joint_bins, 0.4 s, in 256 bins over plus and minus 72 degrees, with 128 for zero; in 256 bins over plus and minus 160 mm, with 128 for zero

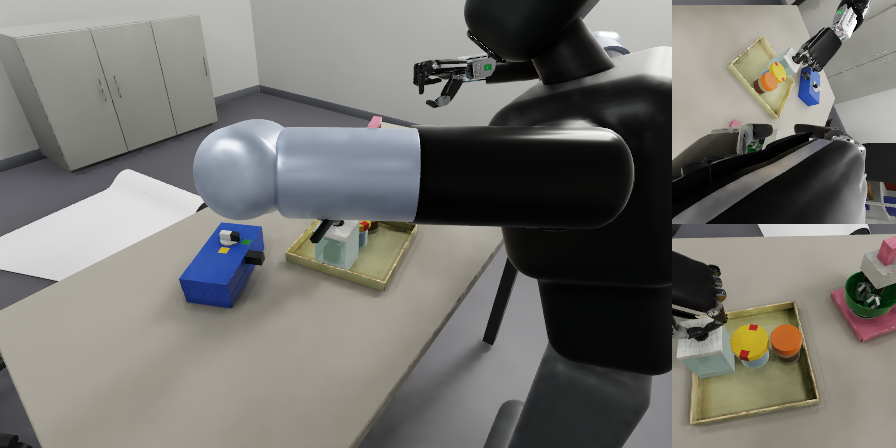R joints -54 -92 41 -92 -12 -46 -2, 342 -261 225, -2 89 -45, 50 40 77, 21, tips 0 28 142, -8 67 131, -10 40 76, -28 43 76, -45 48 72. L joints -98 58 -85 -99 -15 -3 -32, 322 98 94, -1 1 -100, 34 -94 -1, 0, tips -21 36 133, -11 55 121, 0 49 79, 16 48 69, 34 54 70. Camera -32 591 496, 49 -67 -56, -81 -59 0

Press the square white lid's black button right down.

128 128 128 128 128 128 128 67 128 128 128 128 128 128 128 128 128 128 128 128 128 128 128 128 143 134 125 139 114 131 110 128 121 131 128 131 131 128 128 128 128 128 128 128 128 128
